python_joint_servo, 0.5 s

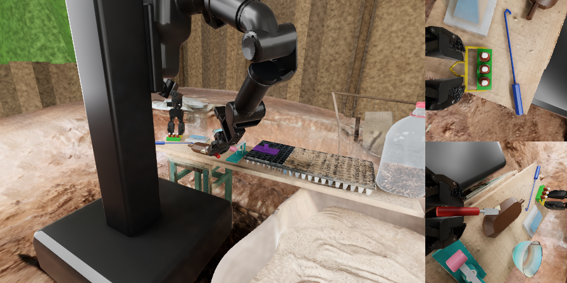R joints 41 -53 25 -112 -9 2 6, 149 -164 57, 41 58 -70, 82 -58 0, 18. L joints -37 23 -32 -42 -69 -66 -67, 360 244 26, -24 -9 -97, -37 93 0, 31. Camera -701 -649 447, 82 48 -32, 51 -86 0
right.servo_j([0.721, -0.919, 0.431, -1.947, -0.157, 0.033, 0.110])
right.gripper.move(0.018)
left.servo_j([-0.652, 0.410, -0.557, -0.727, -1.197, -1.154, -1.163])
left.gripper.move(0.031)

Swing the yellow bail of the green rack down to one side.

right.gripper.move(0.000)
left.servo_j([-0.663, 0.406, -0.562, -0.714, -1.199, -1.158, -1.162])
left.gripper.move(0.042)
